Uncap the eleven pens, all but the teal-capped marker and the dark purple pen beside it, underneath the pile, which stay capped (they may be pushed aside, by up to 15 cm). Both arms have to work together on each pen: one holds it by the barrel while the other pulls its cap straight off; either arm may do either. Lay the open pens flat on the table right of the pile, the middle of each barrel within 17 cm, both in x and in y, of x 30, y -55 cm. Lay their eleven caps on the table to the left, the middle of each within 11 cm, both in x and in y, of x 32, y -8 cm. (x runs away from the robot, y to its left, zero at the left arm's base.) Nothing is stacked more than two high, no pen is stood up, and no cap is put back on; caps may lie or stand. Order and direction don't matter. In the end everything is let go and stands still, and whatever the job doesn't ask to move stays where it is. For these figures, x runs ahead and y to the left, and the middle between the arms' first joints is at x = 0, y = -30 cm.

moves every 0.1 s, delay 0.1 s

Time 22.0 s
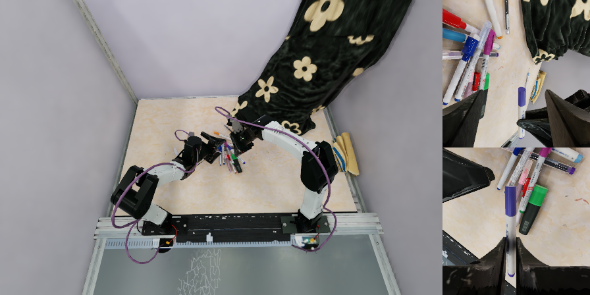C560 R507716362453587511576534556012 L494718375553547571535412532081

R489482492502489507490 L517483491505498493480
R491483494502493506490 L510482496505498494486
R492485495502495505490 L506482499505498494500
R493485496502496504490 L505482501504499494500
R493485496502496504490 L505482500504500494500
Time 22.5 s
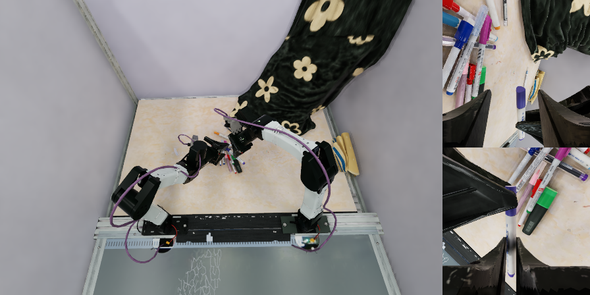C560 R506715360449586507569536562012 L498718372551545573533411532062

R493485496501496504490 L506482499504500494500
R493485496501496504490 L506482499504500495500
R492485496502497505490 L506482499504501495500
R493487496501497504490 L506483499504501495500
R493487496501497504490 L507482498504501495500
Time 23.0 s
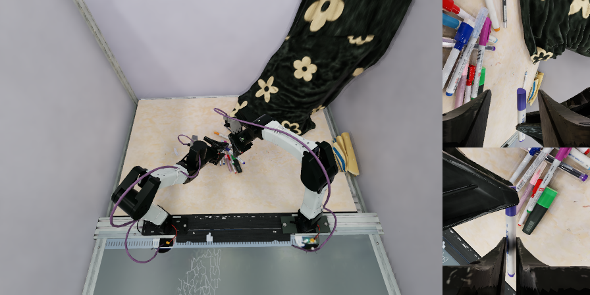C560 R506714360449586507569536563012 L498718373551545573533411532062

R493487496501497504490 L507482498504501495500
R493487496501497504490 L507482498504501495500
R493487496501497504490 L507482499504501495500
R493487496501497504490 L506482499504501495500
R493488497501497504490 L506482499504501495500
R495490498502498504490 L506482499504501495500
R498493499501499502490 L507482499504501494500
R500494499 L506482499504501495500
R500494499 L506483499504501495500
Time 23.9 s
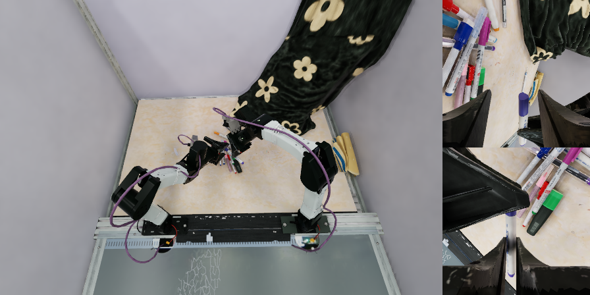C560 R505713359447585506567537564012 L498718373551545574532411532062

R500494499 L506484498503501495500
R500494500 L505484498503501495500
R500494500 L505485498503501496500
R500494500 L505485498503501496500
R500494500 L505485498504501496500
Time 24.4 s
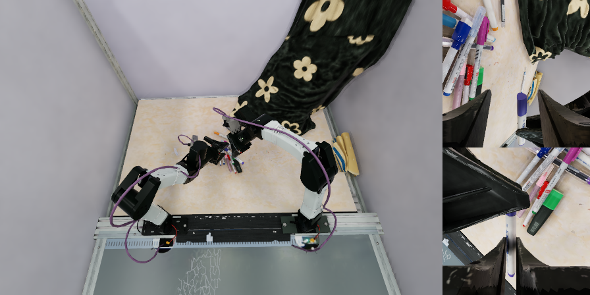C560 R505713359447585506567537564012 L498717373551544574532411532062

R500494500 L505485499504501496500
R499494500 L505485499504501496500
R499494500 L504485499503501496500
R500494500 L504486499503501496500
R500494500 L504486498503501496500
R500496500 L504488499503501496460
R500498500500500500490 L504489499503501496460
R500498500 L504489499503501496460
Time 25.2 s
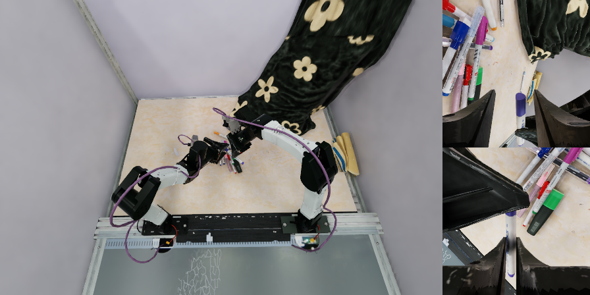C560 R505713359447585506567538564012 L499717373551543574531410531037

R500498500 L504491498502501497476
R504498497 L499493502501501497481
R508498493 L493495506501501498488
R516498485 L485496514500501498488
R523498478 L479496520501501498488
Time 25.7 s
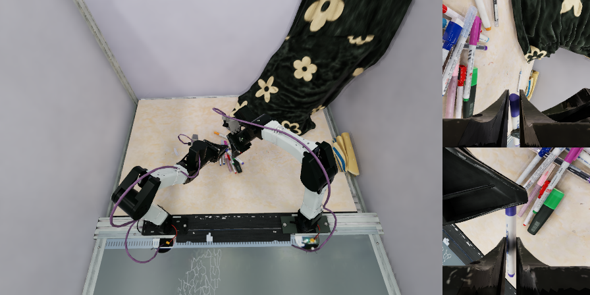C560 R504713359446584506566538565012 L499715373554541573529409529013

R531499471 L472497528
R538499464497500497490 L464499536501496501490
R553506467495502493490 L450504543499492508490
R559508481498504493490 L453501537498496512490
R568515508503508492490 L464495519496504521490
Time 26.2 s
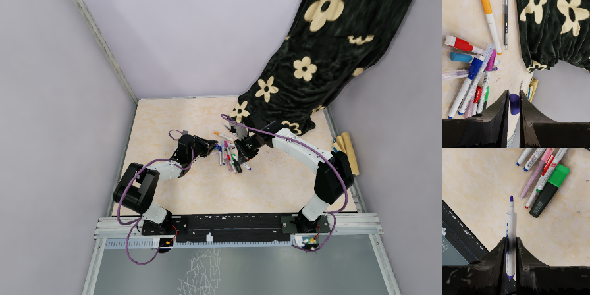C560 R516710350446584508567536565012 L482719384547546575530411535013

R576523522505511489490 L467497506493509528490
R580526529506511487490 L462504496489510535490
R582527532508511485490 L455507491487509539490
R582525532509511485490 L450508489486508541490
R582525533510510485490 L446509489485508543490
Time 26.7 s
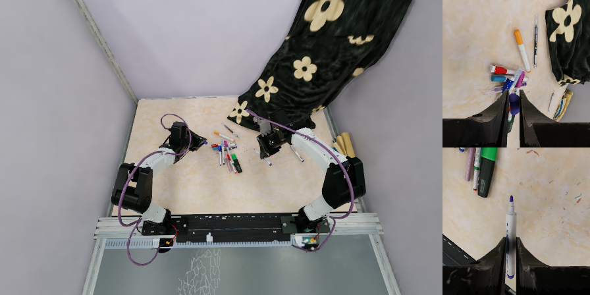C560 R543717362458588521580525555012 L469721386531569565562433542013

R582523534511510485490 L444511489484507543490
R582523536511510485490 L442515489483506544490
R574532532509509486490 L441520488482505544490
R565543528506508487490 L440521488483505544490
R544552517503505489490 L451527491487504535490
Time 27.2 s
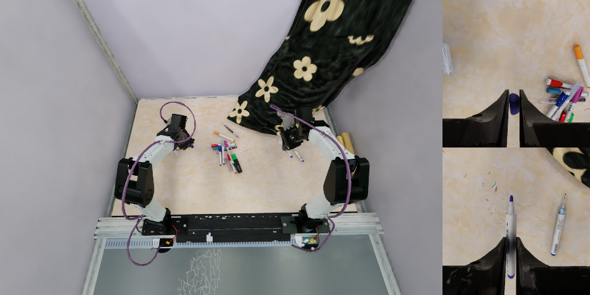C560 R568722375472589537588509546012 L453727384500586550585474545013

R528554509501503492490 L463533495492503526490
R516543505502502494490 L477529499496502516490
R512533504502502496490 L486525500499501509490
R512526504502502496490 L491519501501500505490
R511525502501502497490 L494514504502500503490
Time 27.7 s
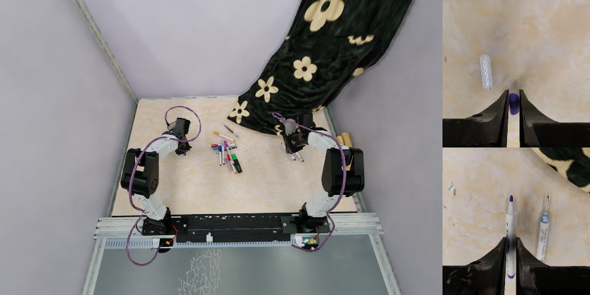C560 R574737378477589539589503545012 L442741381479589540590502543013

R511526499500503497490 L496512505
R511527496499503497490 L497512504
R510522496498503497490 L496511501
R510518496498503497490 L496511497
R511514496498503497490 L496512494497500501490
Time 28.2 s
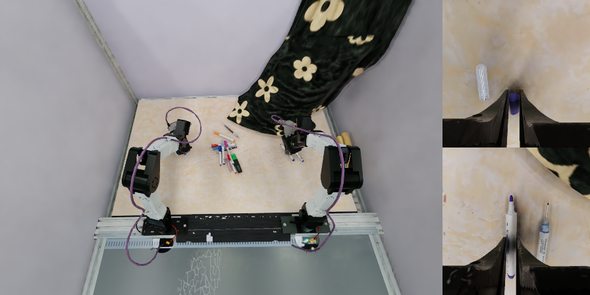C560 R574741379477589540589502546012 L442742384479587544590500543013

R511513495498503497490 L496512493496500501490
R510513495498503497490 L496512492496500501490
R510513495498503497490 L496512491496500501490
R511513494498503497490 L496512491496500501490
R511513494498503497490 L496512491496500501490
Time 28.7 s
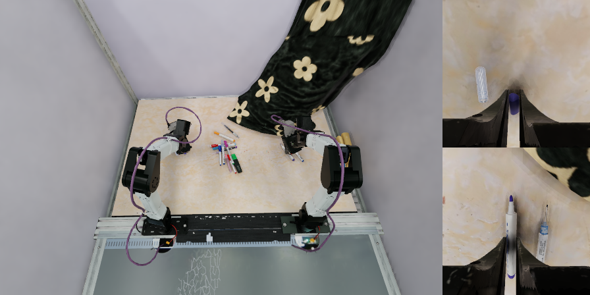C560 R575741379477589540589502546012 L442742385479586546590500543013

R510513494498504497490 L496512490495500501490
R510513493497504497490 L496512490495500501490
R510514493497504497490 L496512490495500501490
R510514492497504498490 L496512490495500501490
R510514492497504498490 L496512490495500501490
R510514492497503498490 L496512490495500501490
R510514492497503498490 L496512490495500501490
R510514492497503498490 L496512490495500501490
R509514492497503498490 L496512490495500501490
R509514492497503498490 L496512490495500501490
